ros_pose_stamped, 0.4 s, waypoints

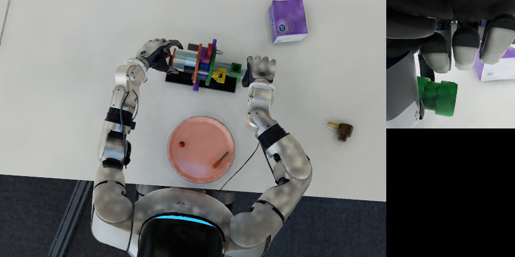R 406 -131 81, 3 8 -100, -100 5 -3, 25, tips -12 -79 124, -13 -116 124, -1 -82 78, 13 -84 74, 29 -88 66. L 413 73 95, -1 -82 -57, 100 -3 2, 55, tips 17 56 136, 15 125 135, 20 80 83, 32 82 74, 44 86 63. Camera 132 -11 899, 12 2 -99, 13 -99 0
right_pose: {position: {x: 0.4057, y: -0.1308, z: 0.0807}, orientation: {x: -0.690, y: 0.723, z: 0.021, w: 0.040}}
right_gripper: {position: 0.0253}
right_thumb: {thumb_x: -0.0119, thumb_y: -0.0785, thumb_z: 0.1242}
right_index: {index_x: -0.0127, index_y: -0.1161, index_z: 0.1237}
right_middle: {middle_x: -0.0013, middle_y: -0.0823, middle_z: 0.0779}
right_ring: {ring_x: 0.0131, ring_y: -0.0844, ring_z: 0.0736}
right_little: {little_x: 0.0285, little_y: -0.0884, little_z: 0.0663}
left_pose: {position: {x: 0.4126, y: 0.0728, z: 0.0952}, orientation: {x: 0.641, y: 0.612, z: -0.325, w: 0.330}}
left_gripper: {position: 0.0549}
left_thumb: {thumb_x: 0.0165, thumb_y: 0.0556, thumb_z: 0.1359}
left_index: {index_x: 0.0152, index_y: 0.1251, index_z: 0.1348}
left_middle: {middle_x: 0.0195, middle_y: 0.0801, middle_z: 0.0826}
left_ring: {ring_x: 0.0321, ring_y: 0.0824, ring_z: 0.0742}
left_little: {little_x: 0.0443, little_y: 0.0858, little_z: 0.0632}

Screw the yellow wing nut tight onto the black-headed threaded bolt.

right_pose: {position: {x: 0.3952, y: -0.1285, z: 0.0824}, orientation: {x: -0.694, y: 0.718, z: 0.021, w: 0.039}}
right_gripper: {position: 0.0000}
right_ring: {ring_x: 0.0131, ring_y: -0.0844, ring_z: 0.0734}
left_pose: {position: {x: 0.3995, y: 0.0759, z: 0.0988}, orientation: {x: 0.638, y: 0.615, z: -0.324, w: 0.332}}
left_gripper: {position: 0.0118}
left_middle: {middle_x: 0.0195, middle_y: 0.0801, middle_z: 0.0825}
